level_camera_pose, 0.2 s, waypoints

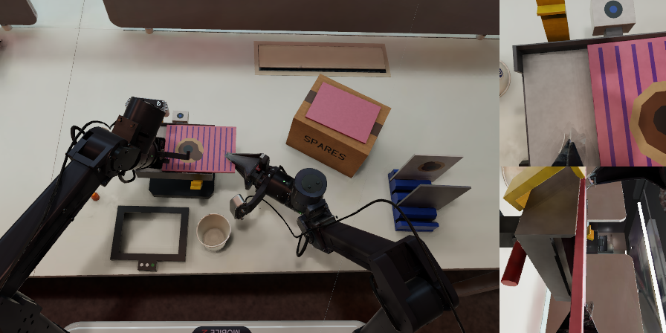R 6 786 372, -85 3 53, -2 -100 3, 5. L -154 782 383, 6 88 47, 99 -1 -12, 0. Camera 957, 5 91 41, 100 -6 0
R501697343415503553498400503005 L462695346506588547599499488000

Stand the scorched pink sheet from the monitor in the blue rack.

R509689340415501552499400501000 L461695346506588547599499489000
